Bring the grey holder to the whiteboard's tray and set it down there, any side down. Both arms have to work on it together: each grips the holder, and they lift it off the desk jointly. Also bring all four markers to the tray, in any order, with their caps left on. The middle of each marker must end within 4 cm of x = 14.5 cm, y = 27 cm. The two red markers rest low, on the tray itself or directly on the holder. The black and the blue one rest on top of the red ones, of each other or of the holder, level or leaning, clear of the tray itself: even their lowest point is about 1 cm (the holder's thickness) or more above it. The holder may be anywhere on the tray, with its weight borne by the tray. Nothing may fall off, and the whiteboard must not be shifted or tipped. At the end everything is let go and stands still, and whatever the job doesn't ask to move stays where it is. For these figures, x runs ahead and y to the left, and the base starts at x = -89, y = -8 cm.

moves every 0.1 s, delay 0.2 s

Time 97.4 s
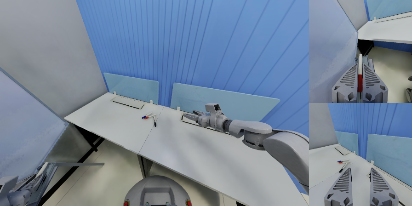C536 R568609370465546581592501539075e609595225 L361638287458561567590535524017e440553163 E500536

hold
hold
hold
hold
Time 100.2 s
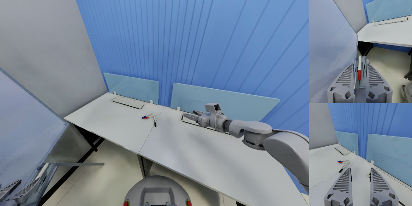C536 R568609370465546581592501539075e609595225 L369626279459561567591535524050e449539158 E500536

L519523527506501491500e491529507
L527529536507502488500e488538511
L537532548509504486500e486546516
L548533560510505484500e484552522
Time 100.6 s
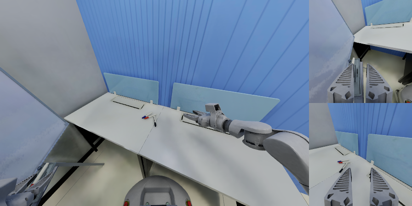C536 R568609370465546581592501539075e609595225 L377634290467560573594522524050e446549161 E500536

L558530571511507483500e482556529
L568526580511510483500e481558537
L578520586510512483500e480558546
L587511590510514483500e480556554
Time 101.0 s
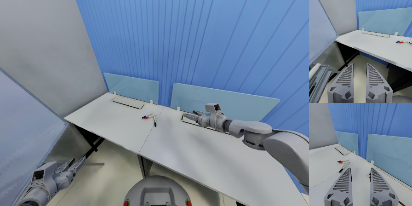C536 R568609370465546581592501539075e609595225 L402647317489554584599495516050e439569172 E500536

L595503589510517485500e480552562
L600496586509519487500e480547569
L602488581508520490500e481540576
L600483573507521493500e481531581
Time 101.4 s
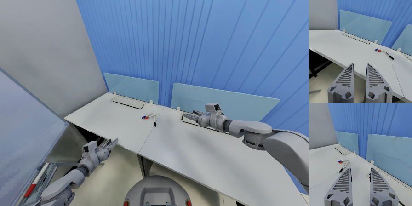C536 R568609370465546581592501539075e609595225 L442651353521541589595472490050e432589195 E500536

L595482564506522496500e482521583
L586484555505522499500e483512585
L575487547504521503500e484502584
L560492541503519506500e485493581
